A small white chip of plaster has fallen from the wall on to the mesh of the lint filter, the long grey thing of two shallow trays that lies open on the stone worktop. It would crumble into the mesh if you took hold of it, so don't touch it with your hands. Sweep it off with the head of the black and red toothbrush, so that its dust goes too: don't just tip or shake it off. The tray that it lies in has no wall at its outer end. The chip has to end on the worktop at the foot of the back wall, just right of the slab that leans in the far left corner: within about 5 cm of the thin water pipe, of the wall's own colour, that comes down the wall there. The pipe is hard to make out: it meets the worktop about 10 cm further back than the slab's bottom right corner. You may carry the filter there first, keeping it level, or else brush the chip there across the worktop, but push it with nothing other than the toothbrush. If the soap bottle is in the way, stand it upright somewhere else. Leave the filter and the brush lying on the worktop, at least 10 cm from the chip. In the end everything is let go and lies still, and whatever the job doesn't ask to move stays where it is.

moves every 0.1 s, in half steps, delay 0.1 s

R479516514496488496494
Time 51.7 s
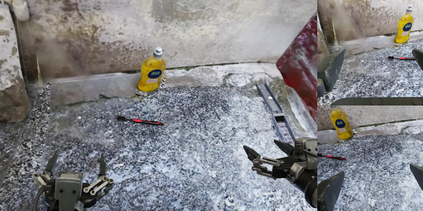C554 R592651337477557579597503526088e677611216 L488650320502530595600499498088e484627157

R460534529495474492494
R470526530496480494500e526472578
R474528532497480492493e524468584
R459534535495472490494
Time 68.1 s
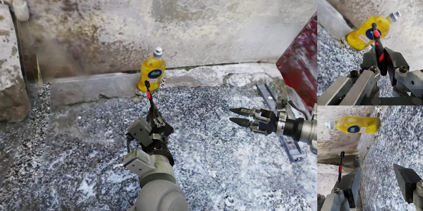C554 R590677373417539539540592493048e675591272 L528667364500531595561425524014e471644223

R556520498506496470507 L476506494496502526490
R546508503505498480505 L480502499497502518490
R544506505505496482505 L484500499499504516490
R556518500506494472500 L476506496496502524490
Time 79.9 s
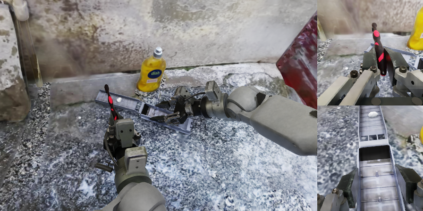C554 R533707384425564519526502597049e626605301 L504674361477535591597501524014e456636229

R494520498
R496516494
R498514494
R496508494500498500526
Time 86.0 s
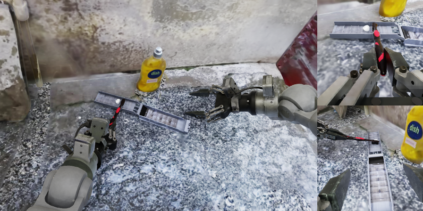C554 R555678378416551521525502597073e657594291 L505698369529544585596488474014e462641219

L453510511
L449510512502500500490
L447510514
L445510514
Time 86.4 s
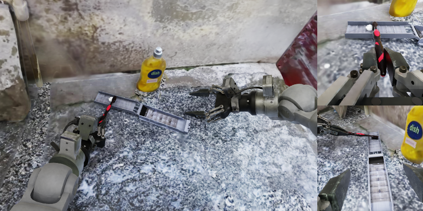C554 R555678378416551521525502597073e657594291 L496700371529544585596488473014e460639221

L449508514
L449508512
L465506509
L471506508502498502490
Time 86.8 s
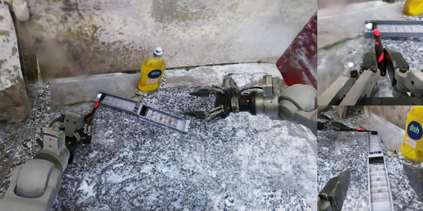C554 R555678378416551521525502597073e657594291 L487701373529544585596488474014e458638224

L475506506504500502490
L473508506
L477504506502500502490
L480504505504500504490
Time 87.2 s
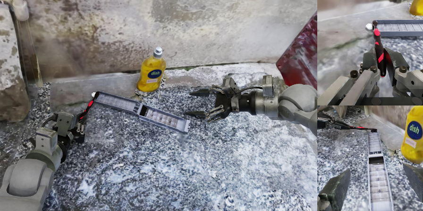C554 R555678378416551521525502597073e657594291 L483702374528542586596490473014e457637225

L484504503504500506490
L484504503504502506490
L486504505504502506490
L482506505503502508490
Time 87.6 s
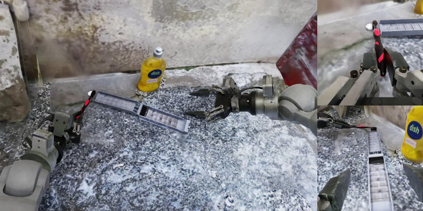C554 R555678378416551521525502597073e657594291 L480703375528541587596494472014e457637226

L490502503
L496502500
hold
hold
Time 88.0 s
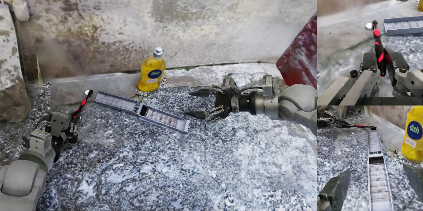C554 R555678378416551521525502597073e657594291 L478704375527540587596497472014e457637226

hold
L502500500500490504490
L502502500499478508490
L504500500500472504490
L494500504500468500490
L472500504500466500490
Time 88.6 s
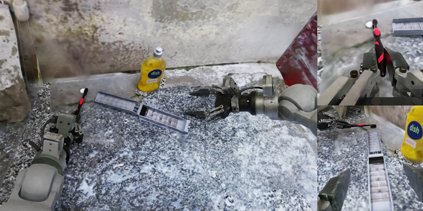C554 R555678378416551521525502597073e657594291 L476704376510541590599501488014e461640224

L468498504498466498490
L454498501498474498490
L448496498500480498490
L436500493498488500490
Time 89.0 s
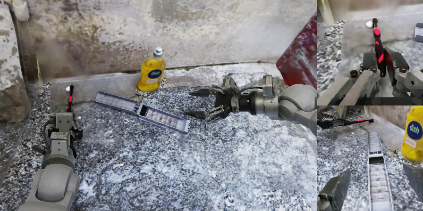C554 R555678378416551521525502597073e657594291 L471704377493542590600500507014e467642223

L444502492
L458500493
L466500495
L472502496500504500490
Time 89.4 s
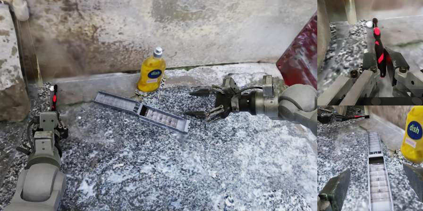C554 R555678378416551521525502597073e657594291 L459704375488543590599501512014e464641222

L464502493
L466498495500502500490
L486498499
L494496502
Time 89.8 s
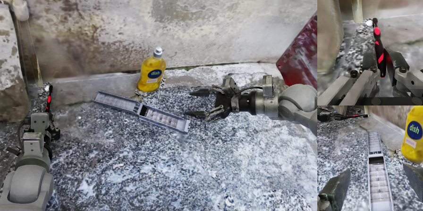C554 R555678378416551521525502597073e657594291 L455704374491543590600501510014e461640221

L506496502
L510488503
L514484503
L512484503
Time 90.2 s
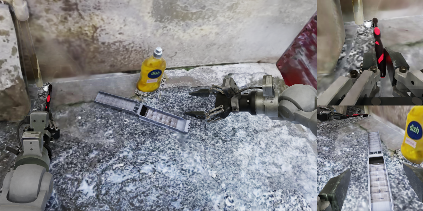C554 R555678378416551521525502597073e657594291 L455703375491543590600501510014e461640221

L506488500
L502494500
hold
hold
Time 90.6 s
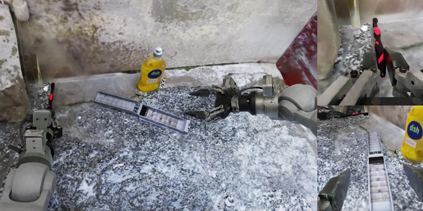C554 R555678378416551521525502597073e657594291 L457701375491543590600501510014e461640221

hold
L526486500
L554476502498502500490
L554478504
L554484502500512500490
L562492499496518500490
